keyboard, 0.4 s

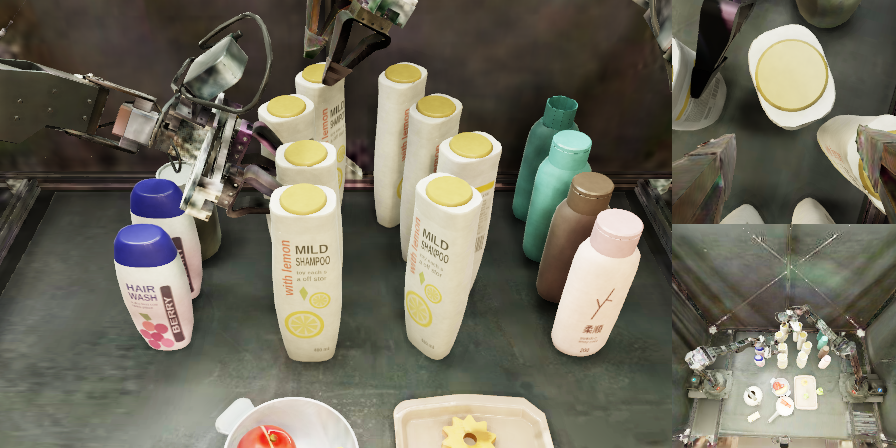R -18 315 611, -52 84 -18, -32 1 95, 52. L -39 407 514, 91 42 -3, 3 1 100, 39. Camera 577, 0 66 75, 100 1 0

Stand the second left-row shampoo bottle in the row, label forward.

R> x1 L> a5 r2 w1 z13
